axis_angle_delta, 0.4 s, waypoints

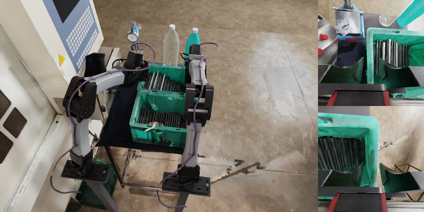R 478 -247 129, 47 -17 -86, -3 -98 18, 54. L 495 42 139, 79 -13 -59, -4 -98 17, 50. Camera -326 -149 956, 61 8 -79, 13 -99 0

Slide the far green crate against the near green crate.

right position: -1.9 0.4 4.4; rotation: -0.26 0.97 -0.02 0.7; gripper: 5.4
left position: -2.6 0.5 4.1; rotation: 0.01 0.78 0.62 0.2; gripper: 5.1
